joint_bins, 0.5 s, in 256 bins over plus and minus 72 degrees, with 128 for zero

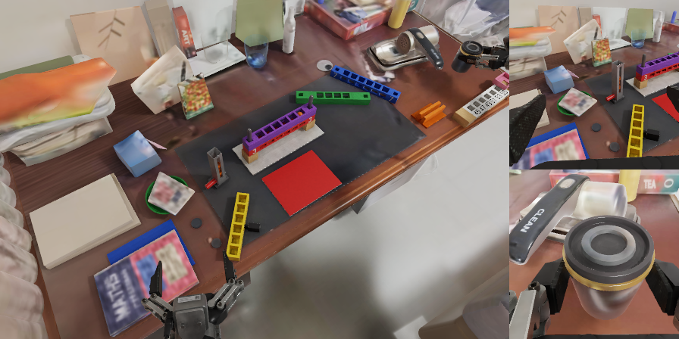R joints -150 -26 86 32 103 0 -44, 703 -668 106, 89 16 -43, 18 -98 1, 62. L joints 124 -35 -108 -138 -87 32 3, 425 333 272, 92 -26 -28, -27 -96 -1, 100. Camera 231 308 814, 47 -22 -86, -44 -90 -1

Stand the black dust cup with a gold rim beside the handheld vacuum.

117 123 130 119 134 132 124 54 128 128 128 128 128 128 128 255
